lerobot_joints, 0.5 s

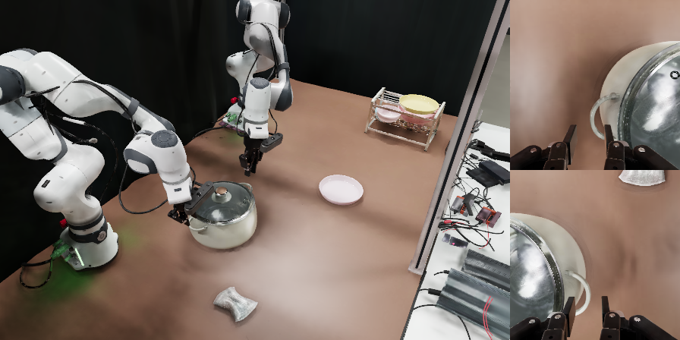R joints 15 -31 12 -166 22 137 12, 297 -350 187, -1 17 -98, -7 -98 -17, 32. L joints -29 19 -30 -115 6 139 -57, 328 -19 178, -1 -17 -99, -7 -98 17, 34. Camera 983 -1078 1122, -41 69 -60, 86 51 0
{"right_j1.pos": 15.2, "right_j2.pos": -31.4, "right_j3.pos": 12.1, "right_j4.pos": -165.9, "right_j5.pos": 21.9, "right_j6.pos": 137.5, "right_j7.pos": 12.1, "right_grip.pos": 36, "left_j1.pos": -29.5, "left_j2.pos": 19.0, "left_j3.pos": -30.2, "left_j4.pos": -115.3, "left_j5.pos": 5.6, "left_j6.pos": 139.5, "left_j7.pos": -57.4, "left_grip.pos": 38}

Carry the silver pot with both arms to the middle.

{"right_j1.pos": 16.2, "right_j2.pos": -31.1, "right_j3.pos": 14.0, "right_j4.pos": -168.3, "right_j5.pos": 24.2, "right_j6.pos": 141.7, "right_j7.pos": 14.0, "right_grip.pos": 35, "left_j1.pos": -29.3, "left_j2.pos": 21.5, "left_j3.pos": -30.1, "left_j4.pos": -114.4, "left_j5.pos": 6.6, "left_j6.pos": 140.3, "left_j7.pos": -54.7, "left_grip.pos": 38}
